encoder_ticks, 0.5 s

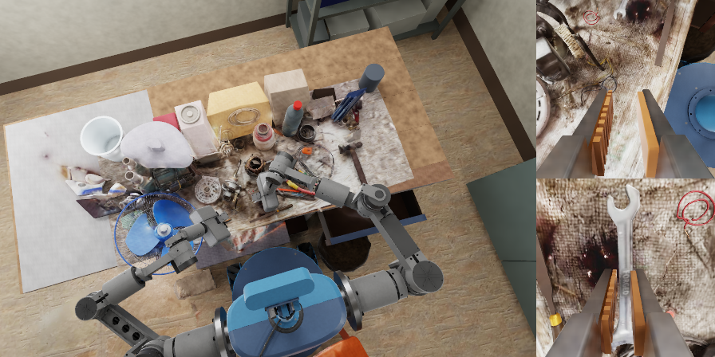R joints 10 103 -36 90 80 -41, 409 -46 40, 0 13 -99, 100 -2 -1, 8. L joints -19 51 -114 -89 59 -5, 359 116 119, 19 -50 -85, -94 -34 -1, 14. Camera 175 3 1348, 23 -7 -97, -28 -96 0
2166,3215,1640,3072,2957,1585,8,1826,2623,756,1031,2719,1992,14

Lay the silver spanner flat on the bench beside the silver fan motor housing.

2151,3231,1646,3065,2943,1581,0,1828,2625,755,1032,2716,1987,13
